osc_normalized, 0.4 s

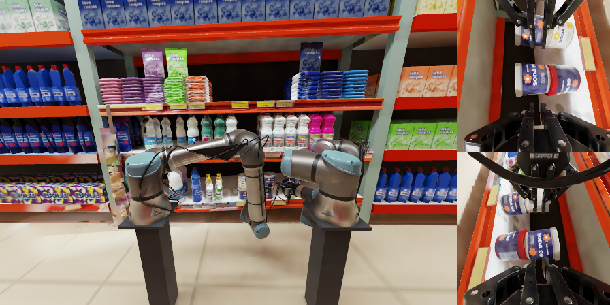R 501 -293 -230, 89 41 -18, 21 -2 98, 16. L 513 -157 -226, 95 -22 -21, -20 3 -98, 15. Camera -559 14 277, 97 4 -25, 4 -100 -2

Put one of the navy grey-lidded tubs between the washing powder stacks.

[0.114, -0.059, 0.015, -0.068, -0.001, -0.068, 0.66, 0.017, -0.058, 0.009, -0.061, -0.001, -0.069, 0.65]
